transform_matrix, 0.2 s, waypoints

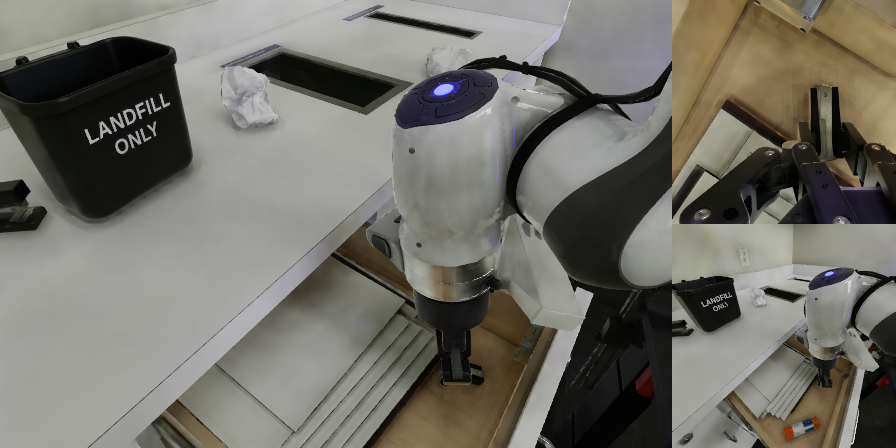R 402 233 -117, -19 -5 -98, -23 97 -1, 28. Camera 433 543 349, 27 -71 -66, -94 -35 -1
matrix: -0.954 -0.233 -0.189 0.402 -0.228 0.972 -0.051 0.233 0.195 -0.005 -0.981 -0.117; gripper: 0.028

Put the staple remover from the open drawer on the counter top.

matrix: -0.951 -0.232 -0.204 0.412 -0.226 0.973 -0.053 0.222 0.211 -0.004 -0.978 -0.028; gripper: 0.000
